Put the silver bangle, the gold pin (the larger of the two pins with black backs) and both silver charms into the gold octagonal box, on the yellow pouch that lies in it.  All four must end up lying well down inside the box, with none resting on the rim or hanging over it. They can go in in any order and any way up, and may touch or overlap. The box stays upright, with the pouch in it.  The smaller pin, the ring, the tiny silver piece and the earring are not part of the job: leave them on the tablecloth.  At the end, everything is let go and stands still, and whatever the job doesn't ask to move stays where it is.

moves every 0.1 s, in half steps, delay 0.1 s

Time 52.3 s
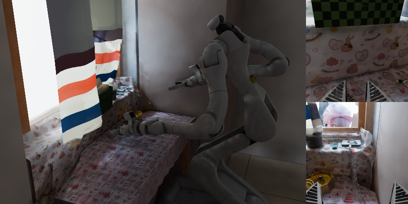C520 R535664759414536537540500592119e675612678 L445706677430535562566500575032e559644566

L493510492501500502500
L490514506
L487510511501500504500
L487506510
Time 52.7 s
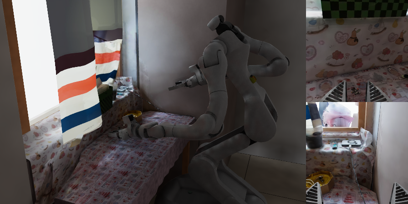C520 R535664759414536537540500592119e675612678 L443709676429534562566499575032e559644566

L490504508
L492502507
L494502507
L494502507501502504500
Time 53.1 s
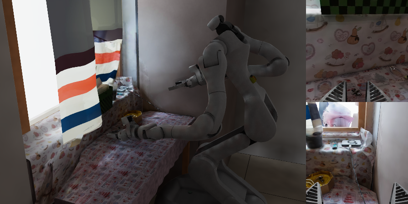C520 R535664759414536537540500592119e675612678 L441711677429534562565499576032e558646568

L494502507
L495502504
L497498503
L499496503
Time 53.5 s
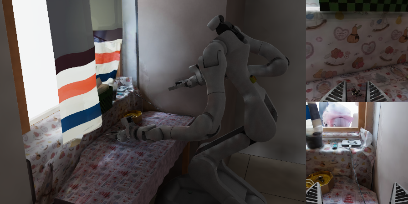C520 R535664759414536537540500592119e675612678 L440712678429533562566499575032e557647570

L501496504
hold
hold
hold
hold
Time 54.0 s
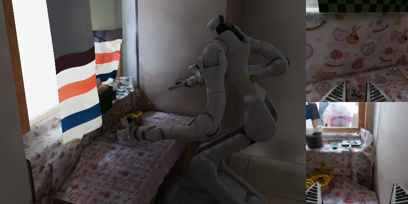C520 R535664759414536537540500592119e675612678 L440711678429532562566500575032e557647570

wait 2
L498504501
L496508501
L494510502
L494508502
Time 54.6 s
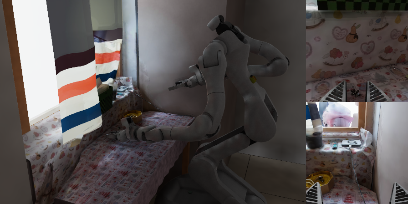C520 R535664759414536537540500592119e675612678 L440712678429532563566500575032e557647570

L496506501
L498506501
L498506501
hold
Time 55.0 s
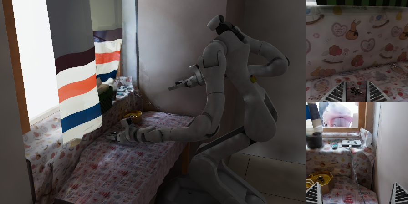C520 R535664759414536537540500592119e675612678 L440714679429532563566500575032e556647571

L498502501
hold
L498502501
L500504500
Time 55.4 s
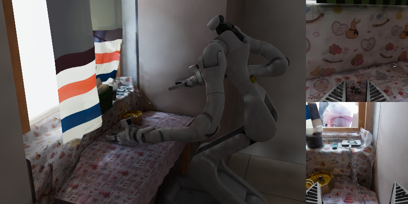C520 R535664759414536537540500592119e675612678 L440715679429532563566500575032e556648572

L500500500
hold
hold
L499504498
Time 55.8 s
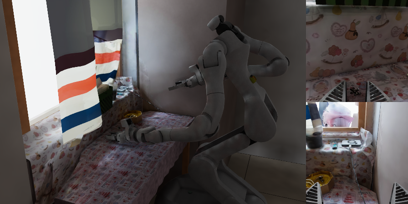C520 R535664759414536537540500592119e675612678 L440714679429531563566500575032e556648572

L499504498500500500485
L499506498500500500485
L500502500500500500483
L500502500500500500491
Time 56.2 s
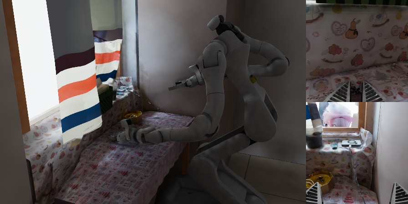C520 R535664759414536537540500592119e675612678 L440715679429532563566500575016e556648572

L500502500500500500492
L500502500500500500493
L500502500500500500493
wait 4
L500484500499500498509
L500466500
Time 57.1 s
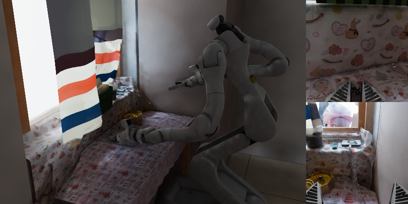C520 R535664759414536537540500592119e675612678 L440715679429531563566500575015e556648572

L501440504496498495500
L508426510492500490500
L520430535489504489500
L528442555489506489500
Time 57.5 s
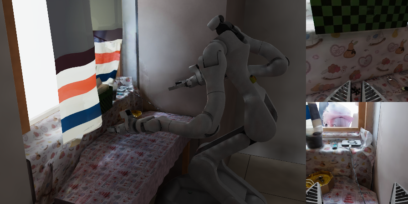C520 R535664759414536537540500592119e675612678 L441703681431537562566500575016e555645568

L516464539495504493500
L501482513
hold
hold
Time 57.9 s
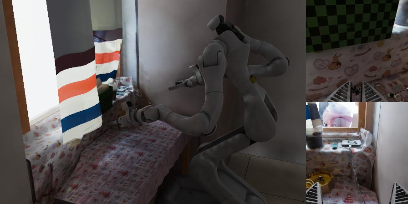C520 R535664759414536537540500592119e675612678 L444697687434542562568500573016e553644568

hold
hold
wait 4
L515498526499502498500
L528498554497506499500
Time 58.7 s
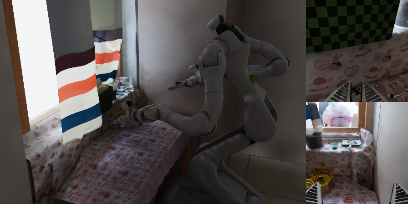C520 R535664759414536537540500592119e675612678 L444697688434543562568500573016e552644568

L534496570497508499500
L514494542
L514492542500502500500
L526496554497504499500
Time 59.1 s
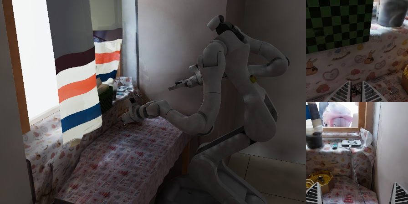C520 R535664759414536537540500592119e675612678 L449697698437544563571500571016e550647573

L531494567497506497500
L514494542
L514492542498504501500
L524496555
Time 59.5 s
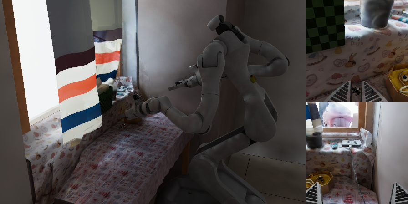C520 R535664759414536537540500592119e675612678 L455696708440547565573500568016e547650579

L528494566497506499500e494522550
L516496541
L520496544
L529500557497504499500
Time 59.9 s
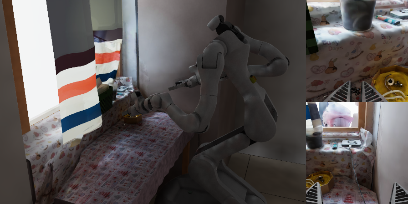C520 R535664759414536537540500592119e675612678 L459696719442548566575500566016e546653587

L531496567497506497500
L514494542
L514498542500504500500
L524506555497506499500
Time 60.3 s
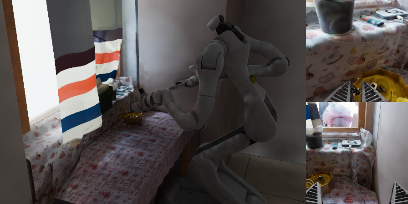C520 R535664759414536537540500592119e675612678 L465695729445550567577500564016e544654595

L525502563497506497500
L512498541
L500514522
L497532514
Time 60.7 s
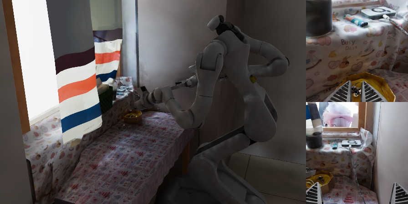C520 R535664759414536537540500592119e675612678 L469697738448552568579499561016e541655602

L495530515
L497524514
L499518513
L500508511
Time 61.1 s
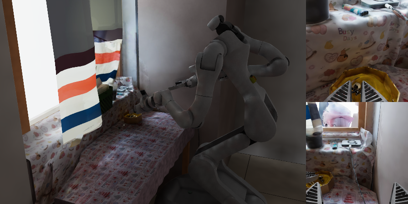C520 R535664759414536537540500592119e675612678 L468703740448552567579500562016e541655603

L500506506
L500508506
L502510506
L501508504
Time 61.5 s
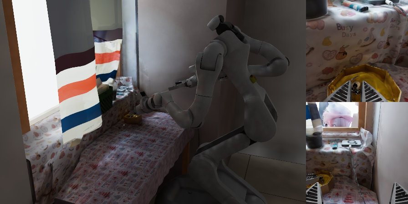C520 R535664759414536537540500592119e675612678 L468705741448552567579500562016e541655604

L501508504
L501508504
L501510504
L501506504501500502514
